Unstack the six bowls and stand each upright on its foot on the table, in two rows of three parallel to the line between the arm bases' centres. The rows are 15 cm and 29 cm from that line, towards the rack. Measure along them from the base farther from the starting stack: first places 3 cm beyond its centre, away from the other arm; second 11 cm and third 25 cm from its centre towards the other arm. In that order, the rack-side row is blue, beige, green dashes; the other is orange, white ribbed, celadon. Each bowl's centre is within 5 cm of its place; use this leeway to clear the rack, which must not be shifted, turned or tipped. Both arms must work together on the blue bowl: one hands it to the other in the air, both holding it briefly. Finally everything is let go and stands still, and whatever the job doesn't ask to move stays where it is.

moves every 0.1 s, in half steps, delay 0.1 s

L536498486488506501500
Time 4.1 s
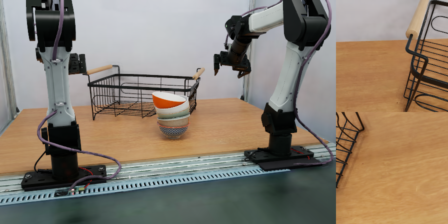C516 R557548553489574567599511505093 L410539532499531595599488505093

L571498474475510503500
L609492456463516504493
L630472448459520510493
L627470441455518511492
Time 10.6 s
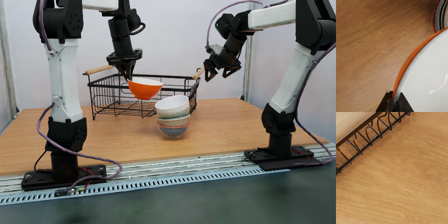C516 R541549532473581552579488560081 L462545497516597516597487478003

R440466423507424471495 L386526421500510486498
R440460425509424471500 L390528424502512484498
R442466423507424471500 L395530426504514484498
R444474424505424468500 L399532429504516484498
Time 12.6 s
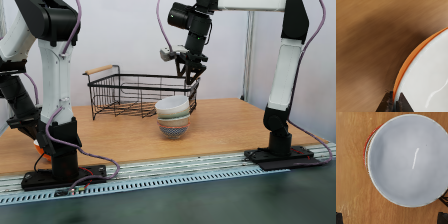C516 R513543494474595517463474589066 L405584464530595512593474474003

R500496498 L510500503503498492498
L510500501501498494498
L508500499
L508500497
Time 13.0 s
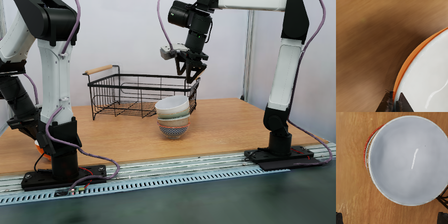C516 R513542494474595517462474588066 L405585465532594514593473474003

L506500497
L506498497
L506498497
L504498496
L504498496
L504498496
L504500496
L504500496
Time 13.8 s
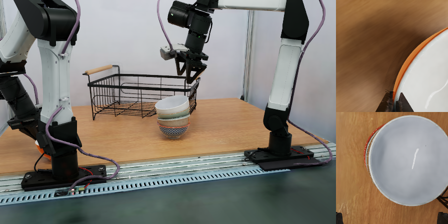C516 R513542494474595517462474588066 L406585465532594514592472474003

hold
hold
hold
hold
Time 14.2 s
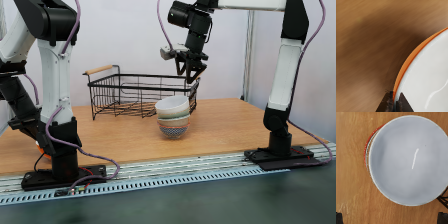C516 R513542494474595517462474588066 L406585464533593513592471474003

hold
R498528496498492486500 L500498500500500500525
R497556490495482473500 L498498500500500500525
R497586488492472461500 L490476497502500502523
R502602486491466455500 L480454496502500502505
R511598493494474463500 L471430493504500504506
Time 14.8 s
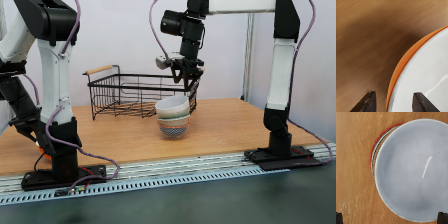C516 R511552493486598512451483585066 L407583463536593512592468476029

R516594498495480473500 L462414494505502507500
R516572502498488486469 L475416493503504506500
R505554507500492496469 L487422493502506504500
R501534508502496500481 L495446493502506504500
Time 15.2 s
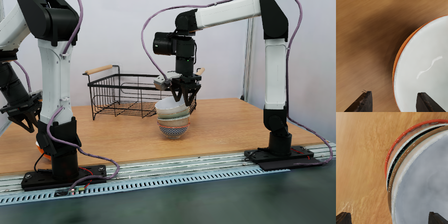C516 R513563492496600508443491582036 L403572463535593514592469477033

R503524506 L495466493502506504500
R505514507 L495482493501504506500
R508512505 L488486497503504508500
R512512503 L484488500505504511500
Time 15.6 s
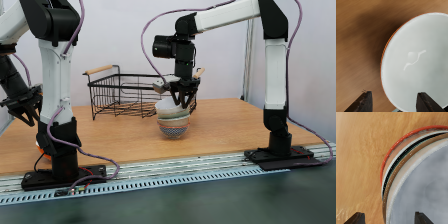C516 R512565493494599509443489582036 L404569462537592512591466477033

R512512503 L484488500505504511500
R512510503 L484488502503504510500
R508506503 L488492501501504508500
R506502503 L492498499
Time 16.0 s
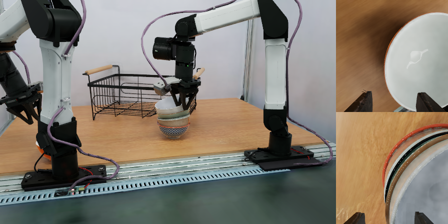C516 R513566492496600509442490581036 L402568463534593514592470475033

L496502498
L498502498
hold
hold
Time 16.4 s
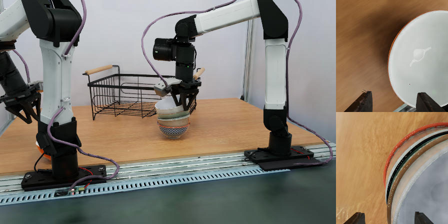C516 R513566493496600509442491581036 L402568462533593513592471474033

hold
hold
R500498500500500500464
R500498500500500500464
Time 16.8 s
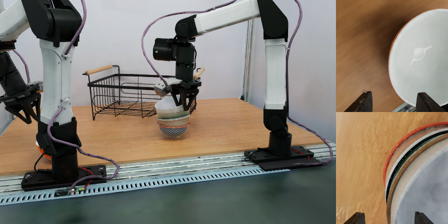C516 R513566493496600509442491581018 L402568462533594513592471474033

R500498500500500500482
hold
hold
hold
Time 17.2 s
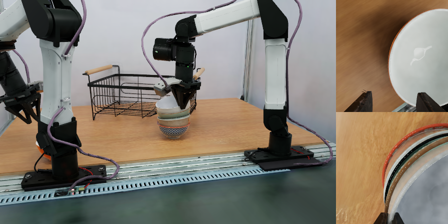C516 R513566493496600509442490581004 L402568462533594513592471474033

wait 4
R500472500
R500446500
R492410495500496502497
R483388492498492502497
R453394473494474503497
R429414452488456501497
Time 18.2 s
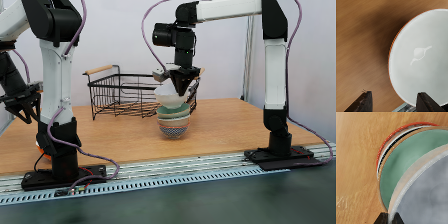C516 R508549494491599510439487578004 L402568462533594513592471474033

R405462427482438500497
R393498412478428502497
R389532410475424503497
R383544411475422507497
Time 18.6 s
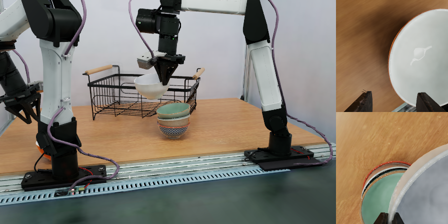C516 R494548486491600501421492560004 L402568462533594513592471474033

R379552414474424513497
R377554414476426518497
R388560419478432518497
R391562426478438520497
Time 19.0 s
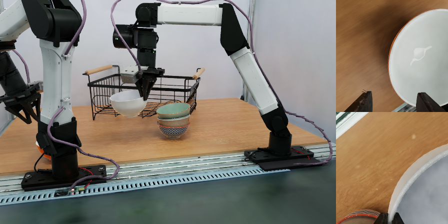C516 R480559477493599488405497532004 L402568462533594513592471474033

R414568438482452520497
R433572450484464518497
R454572461488476517497
R465578468488484515497
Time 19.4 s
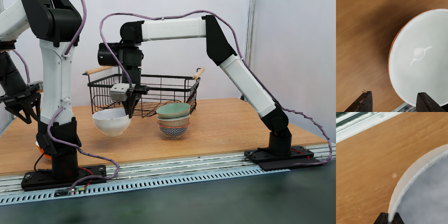C516 R472571472493598482401496515004 L402568462533594513592471474033

R469572470490488515497
R469556472490490515497
R467524474492492517497
R467504474492494517497
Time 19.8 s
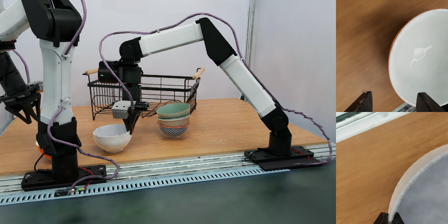C516 R471581472493598481401495513004 L402568462533594513592471474033

R477502473491494511497
R485500472491494509497
R487498472491494507497
R489498473491494507497
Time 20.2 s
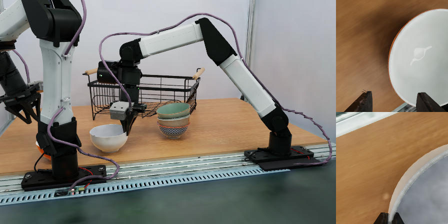C516 R469582472490598481401492513004 L402568462533594513592471474033

R491498475491494505497
R494496479494496503497
R497496488
R498496496
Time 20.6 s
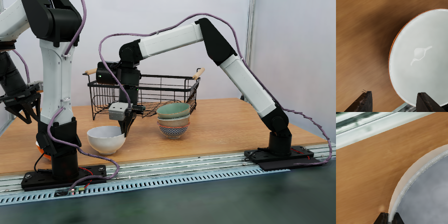C516 R468582468489597478401491511004 L402568462533594513592471474033

R498496502
R500498504
R499498506
R500498504
R500498504
R500498504
R500498504
R500498504
R500498504
R500498504
R500498504
R500498504
R500498504
R500498504
hold
R500498502500500500524
R500496502500500500524
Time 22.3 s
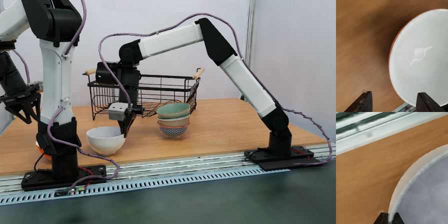C516 R468582468489597477401491511007 L402568462533594513592471474033

R503472508500500500523
R507446513
R518420522504500500507
R535406530504502498505
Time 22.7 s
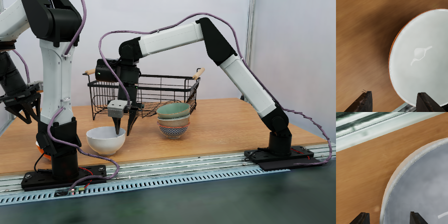C516 R466576470485596478401487511033 L402568462533594513592471474033

R582414545513506491510
R612416560521510490507
R637422573527514489511
R646430578532514485507
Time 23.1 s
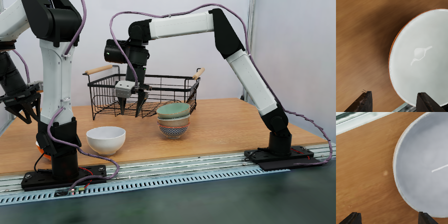C516 R477563477483597484402485515043 L402568462533594513592471474033

R642442582534516486512
R640454582534516482508
R640460580532514479511
R638458579532514479506
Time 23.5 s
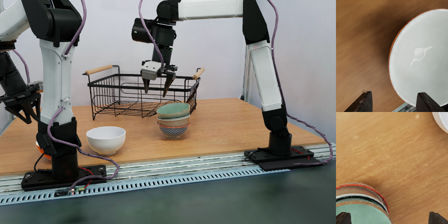C516 R496551489482598500404482521057 L402568462533594513592471474033

R621466567528512481507
R605476554522510480500
R571494532514504481500
R544510517508500481500
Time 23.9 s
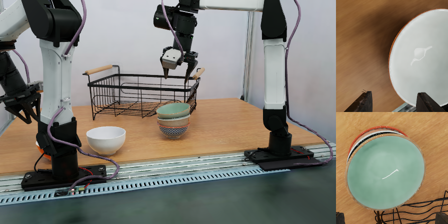C516 R510543499483598513406480527064 L402568462533594513592471474033

R528520505504498480500
R524522503502500482500
R522520502502500484500
R520520500500500484500
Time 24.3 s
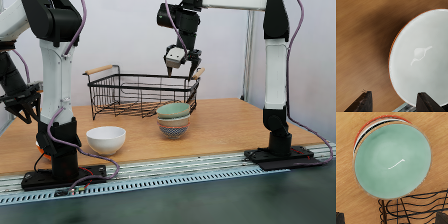C516 R511543499485598514405482526064 L402568462533594513592471474033

R516518500500500486500
R510514501499500490500
R504512500499500494500
R500512500
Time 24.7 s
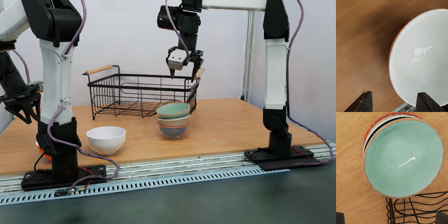C516 R513544499489598515404486526064 L402568462533594513592471474033

R498508500
R496504500
hold
hold
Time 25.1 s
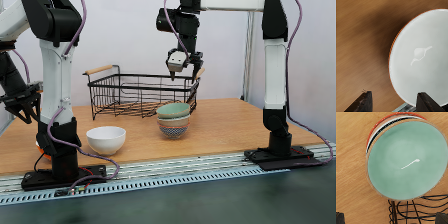C516 R513545499491599514404488526064 L402568462533594513592471474033

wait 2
R514530502
R532562503500500500500
R539588508
R531580515507500509500
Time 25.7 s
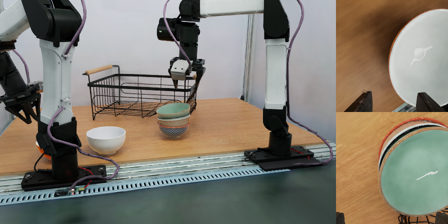C516 R520556498500599511403497526064 L402568462533594513592471474033

R497562524510500517500
R475554527510498519500
R465540528510498519472
R467532527508500517472
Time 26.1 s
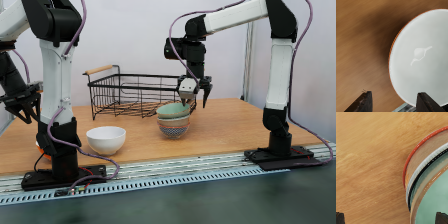C516 R522567499497599512403494525054 L402568462533594513592471474033

R474518519507500513482
R480506516505500511500
R485502512503500508500
R489500511503502506500
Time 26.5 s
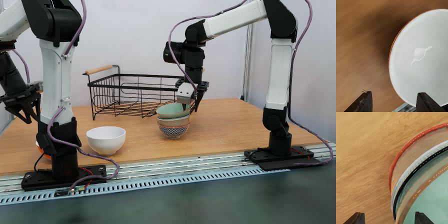C516 R520570500494599514404491525036 L402568462533594513592471474033

R493500509
R493500507
R495500506
R498500504
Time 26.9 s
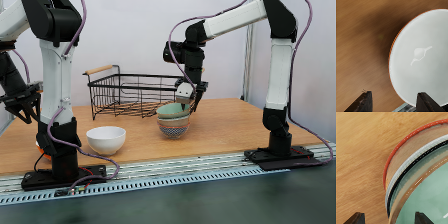C516 R519570501493599514404489525036 L402568462533594513592471474033

hold
hold
hold
hold
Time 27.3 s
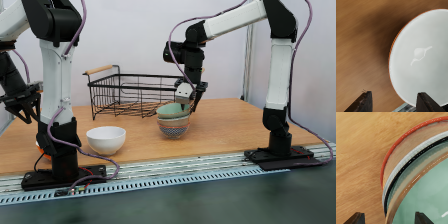C516 R519570501492599515404489525036 L402568462533594513592471474033

hold
R500500500500500500464
R500498500500500500464
R500498500500500500481
hold
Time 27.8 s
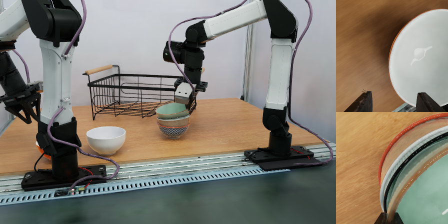C516 R519570502492598516404488525003 L402568462533594513592471474033

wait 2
R500474498
R500450498
R497414494
R489384489498498504498
